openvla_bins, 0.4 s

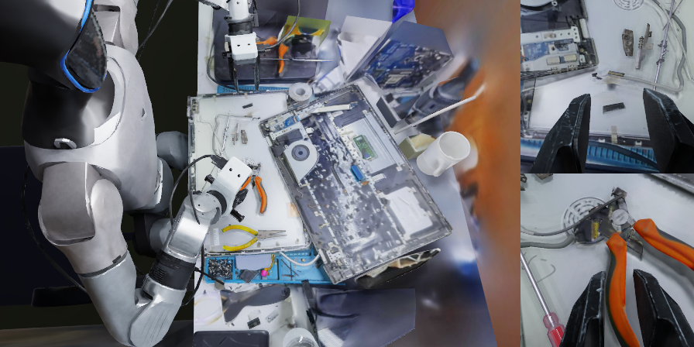R -43 32 716, 39 -23 89, 79 58 -19, 18. L -29 -190 730, 9 88 46, -99 13 -5, 34. Camera 712, 0 -32 -95

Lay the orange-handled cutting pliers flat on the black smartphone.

127 135 123 128 128 128 0 128 128 128 128 128 128 104
